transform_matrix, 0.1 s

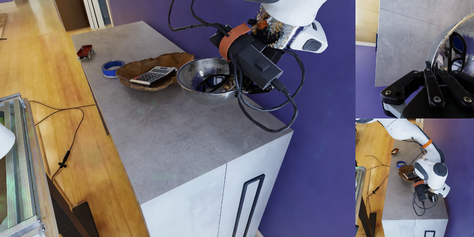R 566 -206 119, -1 37 -93, -10 92 37, 8. Camera 206 -532 432, 38 67 -64, 84 -53 -6
matrix: -0.994 -0.105 -0.012 0.566 -0.102 0.924 0.368 -0.206 -0.027 0.367 -0.930 0.119; gripper: 0.008

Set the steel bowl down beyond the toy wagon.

matrix: -0.996 -0.078 -0.036 0.558 -0.086 0.921 0.379 -0.198 0.004 0.381 -0.924 0.143; gripper: 0.000
